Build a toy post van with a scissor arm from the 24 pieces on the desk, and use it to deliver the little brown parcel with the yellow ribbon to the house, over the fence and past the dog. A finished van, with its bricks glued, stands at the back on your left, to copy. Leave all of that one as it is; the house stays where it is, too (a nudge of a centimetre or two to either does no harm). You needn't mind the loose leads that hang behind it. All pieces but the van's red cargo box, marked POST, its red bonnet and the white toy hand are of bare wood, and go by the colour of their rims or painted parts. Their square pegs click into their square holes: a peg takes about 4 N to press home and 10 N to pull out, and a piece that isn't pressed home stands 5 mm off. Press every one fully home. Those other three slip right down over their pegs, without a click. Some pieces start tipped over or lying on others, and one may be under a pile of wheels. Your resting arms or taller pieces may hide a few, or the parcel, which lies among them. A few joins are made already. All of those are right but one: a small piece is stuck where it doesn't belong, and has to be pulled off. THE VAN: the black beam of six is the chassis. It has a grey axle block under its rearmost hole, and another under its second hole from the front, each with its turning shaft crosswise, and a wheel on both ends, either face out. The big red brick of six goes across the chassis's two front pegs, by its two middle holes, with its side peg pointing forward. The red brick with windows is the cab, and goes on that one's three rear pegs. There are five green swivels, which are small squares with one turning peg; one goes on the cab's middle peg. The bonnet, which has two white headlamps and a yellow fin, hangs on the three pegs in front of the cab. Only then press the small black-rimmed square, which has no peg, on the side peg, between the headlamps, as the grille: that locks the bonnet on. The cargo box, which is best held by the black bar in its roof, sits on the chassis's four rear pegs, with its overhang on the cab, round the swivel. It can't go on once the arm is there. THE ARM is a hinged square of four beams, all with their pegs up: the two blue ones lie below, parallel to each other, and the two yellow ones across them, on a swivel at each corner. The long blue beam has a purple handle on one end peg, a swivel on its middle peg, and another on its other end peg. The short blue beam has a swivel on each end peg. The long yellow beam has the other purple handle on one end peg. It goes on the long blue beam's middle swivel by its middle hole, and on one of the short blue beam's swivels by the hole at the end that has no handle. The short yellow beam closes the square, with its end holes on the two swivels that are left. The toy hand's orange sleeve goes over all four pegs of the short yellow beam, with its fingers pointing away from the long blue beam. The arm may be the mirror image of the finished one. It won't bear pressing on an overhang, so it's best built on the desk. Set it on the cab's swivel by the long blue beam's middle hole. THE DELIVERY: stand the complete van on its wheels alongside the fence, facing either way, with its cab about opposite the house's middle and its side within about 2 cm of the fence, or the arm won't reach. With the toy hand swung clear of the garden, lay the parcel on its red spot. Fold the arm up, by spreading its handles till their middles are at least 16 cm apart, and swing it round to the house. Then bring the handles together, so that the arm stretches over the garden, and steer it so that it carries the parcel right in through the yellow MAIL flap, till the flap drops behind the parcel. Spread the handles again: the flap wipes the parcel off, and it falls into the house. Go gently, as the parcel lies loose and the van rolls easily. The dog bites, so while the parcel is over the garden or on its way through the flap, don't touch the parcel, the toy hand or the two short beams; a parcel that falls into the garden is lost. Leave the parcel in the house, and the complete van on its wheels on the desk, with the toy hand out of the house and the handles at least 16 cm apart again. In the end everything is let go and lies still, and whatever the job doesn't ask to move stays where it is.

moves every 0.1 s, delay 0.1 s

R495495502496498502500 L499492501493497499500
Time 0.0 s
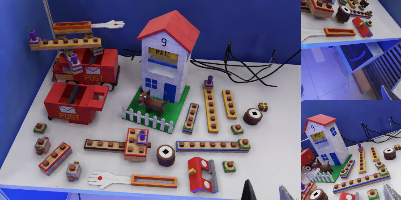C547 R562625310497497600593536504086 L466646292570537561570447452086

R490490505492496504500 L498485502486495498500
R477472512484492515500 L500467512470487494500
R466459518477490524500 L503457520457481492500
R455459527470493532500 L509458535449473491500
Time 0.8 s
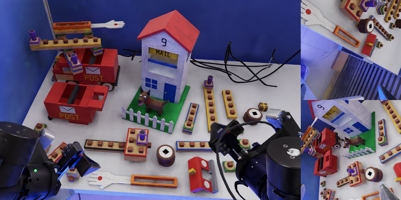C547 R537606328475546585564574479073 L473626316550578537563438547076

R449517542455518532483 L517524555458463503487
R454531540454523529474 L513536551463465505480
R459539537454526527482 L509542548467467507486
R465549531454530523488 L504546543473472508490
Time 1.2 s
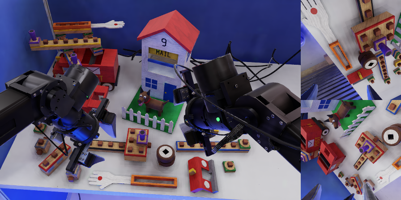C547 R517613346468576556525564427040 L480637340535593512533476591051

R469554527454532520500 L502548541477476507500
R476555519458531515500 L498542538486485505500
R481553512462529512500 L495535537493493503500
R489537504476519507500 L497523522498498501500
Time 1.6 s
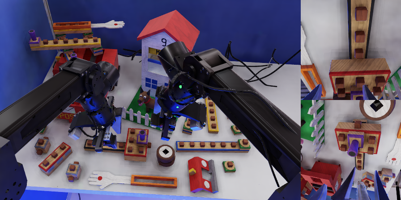C547 R506634358465591523481518403032 L482656358527596498510499600045

R493523499487510504500 L499518507
R496506498495504502500 L500507499
R497501499498502501500 L501502498
R499499498 L499499497
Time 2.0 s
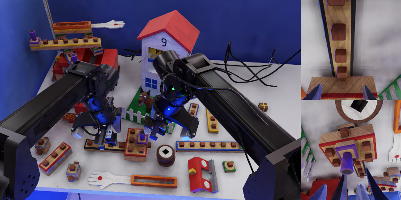C547 R504643359464592514468501405032 L481662363527596498508500600045

R499498497 L499498498
R499498497 L499498497
R499498497 L499498497
R500498498 L500499498
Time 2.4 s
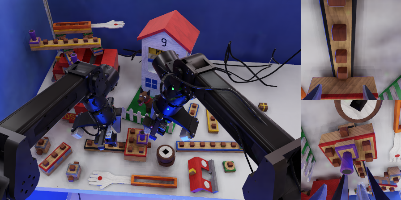C547 R503643359464592514467501406032 L481662362527596498508500600045

R500499498
hold
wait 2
R497507500 L502507501
R494514501 L504515501
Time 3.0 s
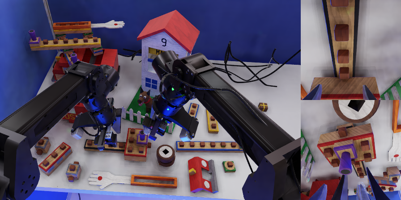C547 R503643359464592513467500406032 L481662362526596497508501600045

R491521504 L507524502
R489525506 L508529503
R491524505 L507526502
R494520504 L505519502
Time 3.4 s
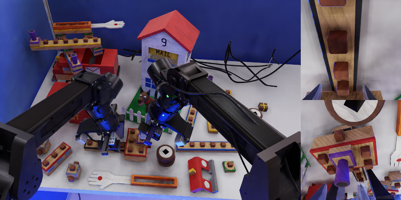C547 R500649359463592513467500405032 L483670362526596497509501600045

R497511504500500500468 L502510502501499499460
R499507504500500500468 L501506502500499499460
R500504502500500500482 L500502502500499500470
R500504502500500500484 L500502501500499500470
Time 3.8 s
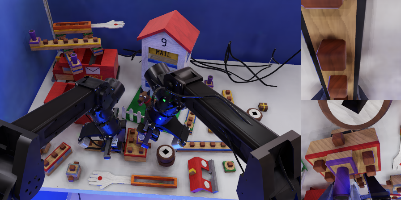C547 R499652360463592513467500405018 L484673362527596497509501600031

R500504502500500500484 L500502501500499500470
R500504502500500500484 L500502501
R500504502 L500502501
R500504502 L500502501
R500503502 L500502501
R500503502
R500503501
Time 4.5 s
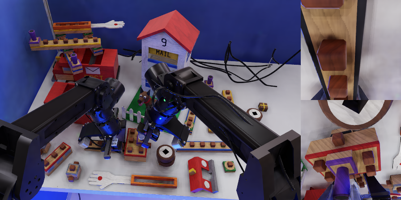C547 R499652360463592513468500405018 L484673362527596497508501600031

R500503502
R500503502
R500503501
R500503501 L497507498499500502490
R500503502 L494512496497500504490
R499499503501500500490 L490519492496500506490
R497494504503500501490 L486526488494500508490
R495490505504499502490 L484530486493500510490
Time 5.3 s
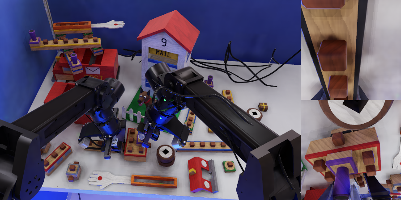C547 R499652360462592512468499405018 L484673362527596497508501600031

R493485507505499504490 L481534484492501512490
R491480508506499505490 L481533484492501511490
R489476510508499507490 L482531485493500511490
R487473511509499508490 L482531486493500511490
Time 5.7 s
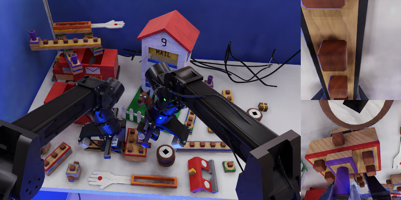C547 R499652360462592512468499405018 L484673362527596497508501600031

R486469512510498509490 L482531486493501511490
R486470512509498509490 L482531485493501511490
R486471512509499509490 L482531485493501511490
R486471511509499509490 L482531485493501511490
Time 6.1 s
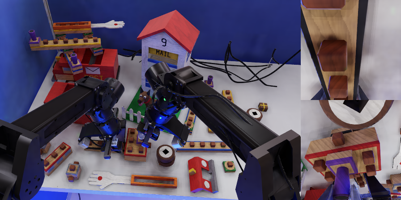C547 R499652360462592512468499405018 L484673362527596497508501600031

R486471511509498509490 L482531485493501511490
R486471512509498509490 L482531485493501511490
R486471512509498509490 L482531485493501511490
R486473510508499508490 L482531485492501511490
R487475509507499508490 L482531484492502512490
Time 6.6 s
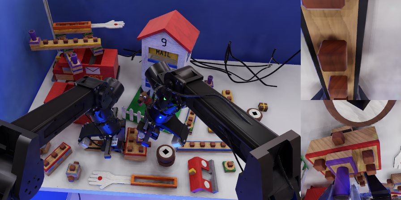C547 R497648362458589516468502405018 L484673362528596497506501600031

L482531484492502511490
R514530489491502491490 L482531484493502511490
R513526490492502492490 L482531484493502511490
R508512495496501495490 L482531484493502511490
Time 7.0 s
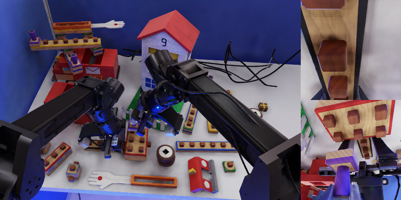C547 R494642364452585521469506405018 L484673362527596497506501600031

R504505498498501497490 L482531484493502511490
R503503499 L482531484493502511490
R501501499 L482531484492502511490
L482531484492502511490
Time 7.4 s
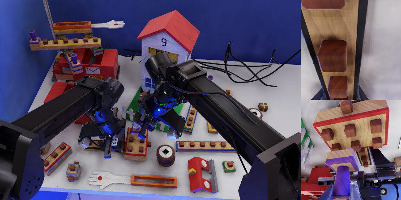C547 R495644363455587520469505405018 L484673362528596497506501600031

L482531484493502511490
L482531484493502511490
L486525487494502509490
R500498500 L489519490496502507490
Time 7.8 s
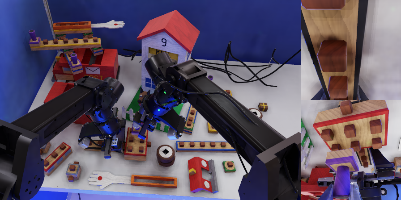C547 R495644363455587520468505405018 L484673362528596497506501600031

R500498500 L493513492497502505490
R500498499 L496508495498502503490
R500498499 L499503497499502502490
R500497500 L502498500500502500490
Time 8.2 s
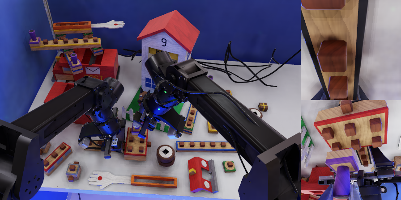C547 R495643363455587520468505405018 L484673362528596497506501600031

R500498500 L502499499
L501500498
hold
hold
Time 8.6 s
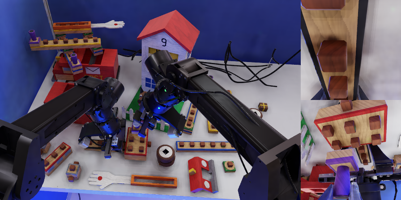C547 R495642363455587520468505405018 L484673362528596497507501600031

hold
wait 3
L501500498500501500514
L500501498500501500514
L500501498499501500513
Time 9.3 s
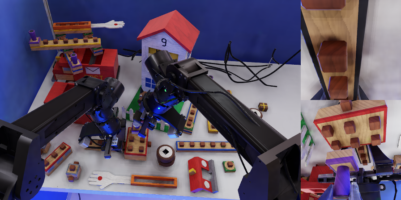C547 R495642363455587520468505405018 L484674362527596497508500600037

hold
hold
hold
hold
